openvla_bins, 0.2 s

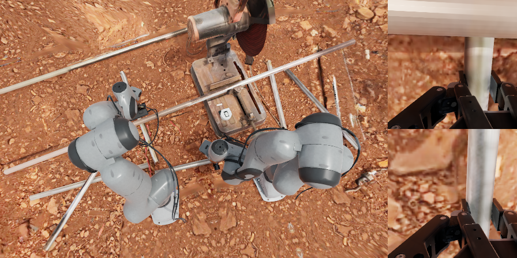R 111 178 1231, 0 30 95, 22 93 -29, 28. L -343 -93 1323, 0 30 95, -92 37 -11, 29. Camera 1264, 0 -30 -96

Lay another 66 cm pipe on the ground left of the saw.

128 128 128 128 128 128 0 128 130 130 129 129 133 0
